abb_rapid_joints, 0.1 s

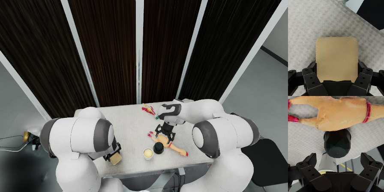R joints -1 11 12 -136 22 122 -17, 387 -100 112, -42 27 -87, -54 -84 -1, 85. L joints 10 5 -10 -166 -23 161 115, 289 249 24, -15 -14 -98, -68 73 0, 67. Camera -117 54 1071, 71 -1 -71, 2 -100 3
T_ROB_R: MoveAbsJ [-0.8,10.9,12.0,-135.6,22.1,122.3,-16.7], vmax, fine, tool0;
T_ROB_R: g_MoveTo 84.7;
T_ROB_L: MoveAbsJ [10.1,5.1,-9.7,-166.5,-23.2,161.2,115.1], vmax, fine, tool0;
T_ROB_L: g_MoveTo 67.0;

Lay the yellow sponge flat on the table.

T_ROB_R: MoveAbsJ [-0.9,12.8,12.1,-133.9,20.9,121.9,-16.3], vmax, fine, tool0;
T_ROB_R: g_MoveTo 84.9;
T_ROB_L: MoveAbsJ [10.3,5.1,-9.7,-167.2,-23.6,161.9,116.0], vmax, fine, tool0;
T_ROB_L: g_MoveTo 67.3;
